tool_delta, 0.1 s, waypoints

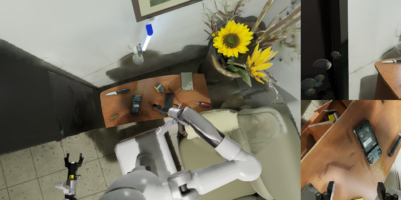R 24 1188 34, -57 80 16, -64 -56 53, 69. L -470 1181 -241, -3 28 96, 100 -2 4, 69. Camera 1308, -1 100 8, 100 1 0

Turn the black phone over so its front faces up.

R502509502500501497500
